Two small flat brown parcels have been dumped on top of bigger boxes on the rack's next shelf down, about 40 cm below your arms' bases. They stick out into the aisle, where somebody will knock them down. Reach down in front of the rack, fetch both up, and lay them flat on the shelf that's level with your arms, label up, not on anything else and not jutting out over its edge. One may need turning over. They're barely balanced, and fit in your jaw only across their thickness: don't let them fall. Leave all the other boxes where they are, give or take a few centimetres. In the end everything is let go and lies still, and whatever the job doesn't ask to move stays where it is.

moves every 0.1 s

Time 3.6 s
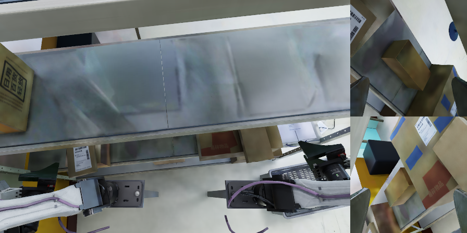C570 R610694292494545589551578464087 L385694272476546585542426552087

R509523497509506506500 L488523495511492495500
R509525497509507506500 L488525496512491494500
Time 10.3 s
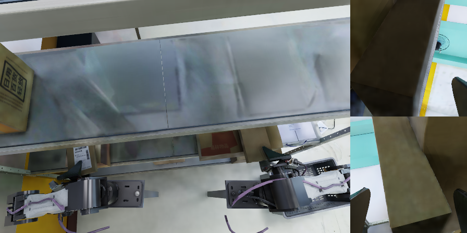C570 R600768305482524596503597477087 L377768287483527595494404526087

R500500503 L502501503
R497500502 L502501503
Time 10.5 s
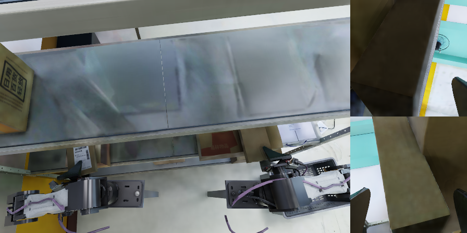C570 R600768305482523596503597477087 L378767287483526595494404526087

R498500503 L502501503
R499500502 L501501503
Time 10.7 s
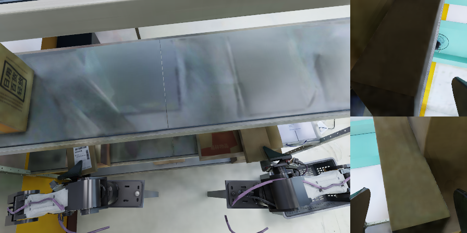C570 R601768305482523596505597478087 L378768288484526595494403525087

R498500502 L500501502
R497500501
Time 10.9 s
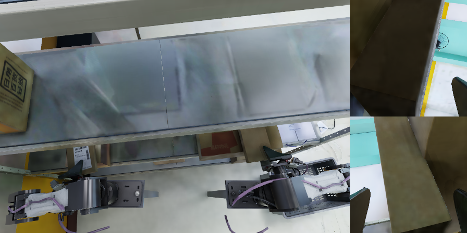C570 R601768306482523596506597478087 L378768288484526595494403525087

R497500500 L498500500
R497500500
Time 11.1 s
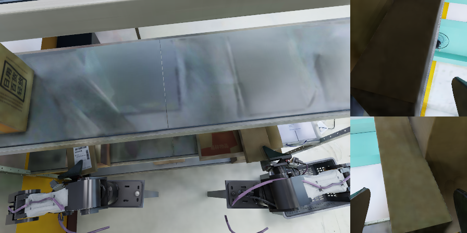C570 R601768306482522596506597478087 L378768288484526595494403525087

R498500499
hold
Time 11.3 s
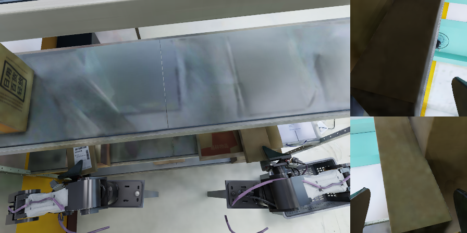C570 R600768306482522596506597478087 L378768288484526595494403525087

hold
hold
R500500500499500501460 L499500500500500500460
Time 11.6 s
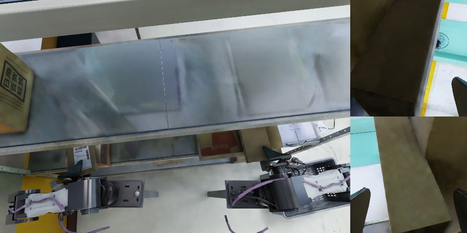C570 R600768306482522596506597478087 L378768288484526595494403525087

R500499500499500501460 L499499500500500500460
R500498500499499501460 L499499499500500500460
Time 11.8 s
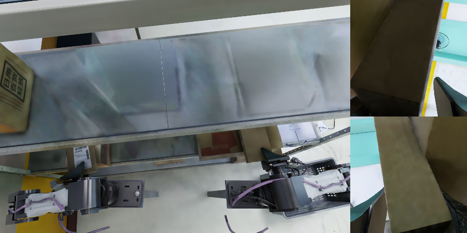C570 R600767306482522596505598479046 L378768288484526595494403525045

R501498500499499500460 L499498499500500500460
R503499499498499499460 L499497499499500500460
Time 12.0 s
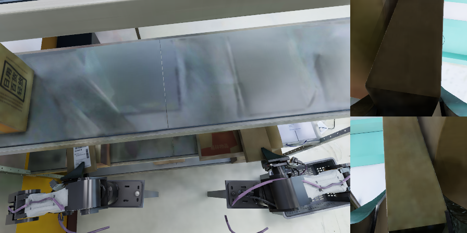C570 R599765306482517597503598483040 L378766289484521596495402521034

R504504498495499497460 L498501497496500500465
R506504498494499497462 L498503496494499500468
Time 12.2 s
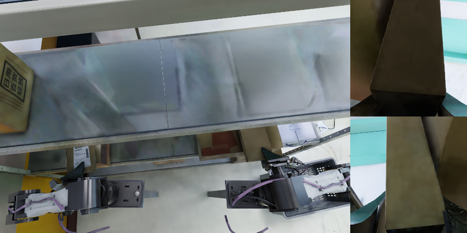C570 R599764306482516597503599485038 L378765289485519597495402519031

R508503498493499496463 L496502495492499500469
R515489496492498494464 L493489490490499499470
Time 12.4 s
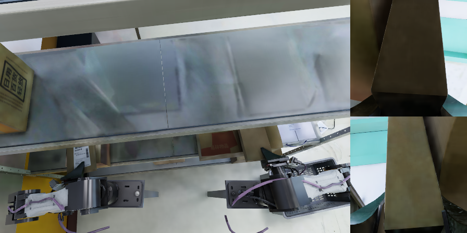C570 R598763306482515597502599485036 L379764289485518597495402518029

R524476495491498492490 L491477485488498499471
R533465494490497488490 L487467481485498499490
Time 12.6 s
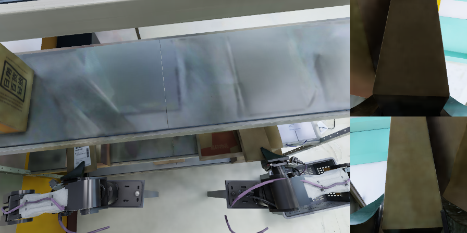C570 R597761306481517597502599483035 L380762289486521597493402521029

R540459495492497485490 L482460478486498500490
R538466495495498486490 L479464481490498501490
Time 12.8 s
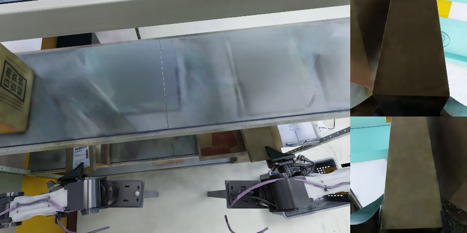C570 R601755305479522595508598479035 L381758286486530594491405529029

R530476495496499490490 L479469485495498502490
R518489495496500494490 L484478490
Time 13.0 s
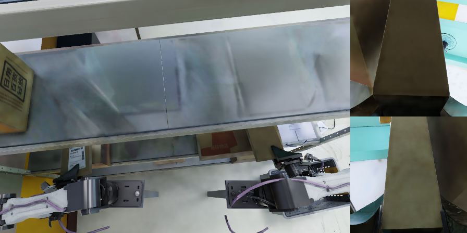C570 R606751305481524595515597479035 L377754284484535592493406534029

R509493496496500498490 L492483494
R509494496497500499490 L494485495
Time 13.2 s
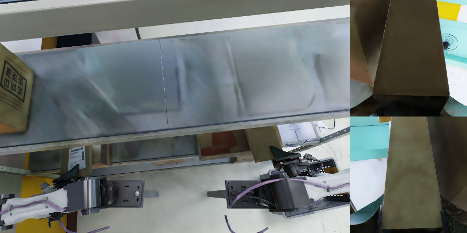C570 R604750305480525595514596478035 L378754284484536592493407535029

R515494497498500497490 L492484496
R517494498498500497490 L490483495
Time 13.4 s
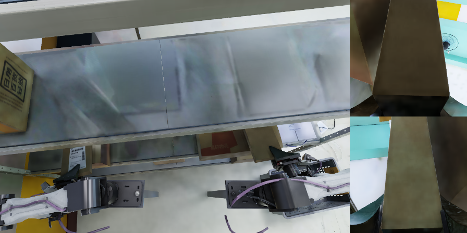C570 R604750305479525595514597478035 L378754284484536592493407535029

R518494498498501497490 L490483495
R517494499499501497490 L490484496
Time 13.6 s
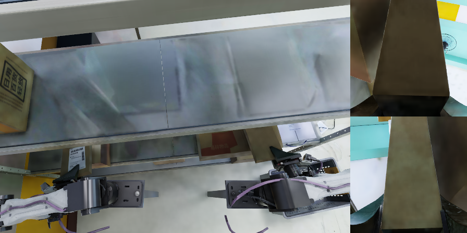C570 R604750304479526594514596477035 L378753283485536592491407535029

R514495499499501497490 L490487497
R508498500 L494492499
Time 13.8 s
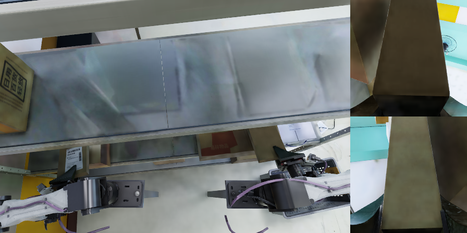C570 R608749304481527595517596476035 L375751282483536592492407535029

L499496501
R498501500 L503498502
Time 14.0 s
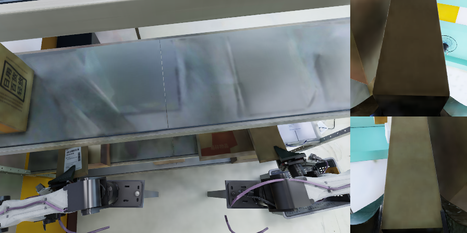C570 R609749304481527594517596476035 L375751282483536592492407535029

R497501500 L502498502
R497501500 L502499502
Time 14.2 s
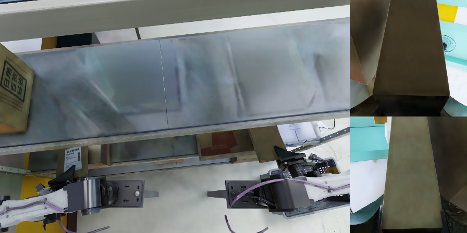C570 R609749304481527594517596476035 L375750282483535592492406534029

L502500501
L502501501
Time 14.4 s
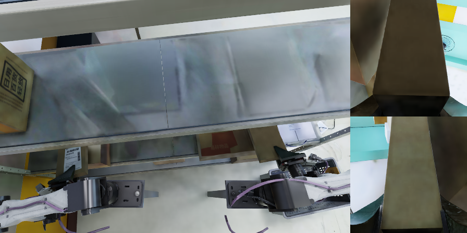C570 R609749304481527594517596476035 L375750282483534592492406534029

L502501501
L502501501
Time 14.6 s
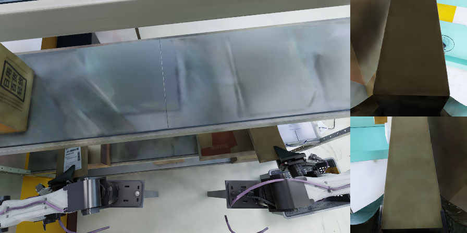C570 R609749304481527594517596476035 L375750282483534592492406533029

L502502501
L502502501
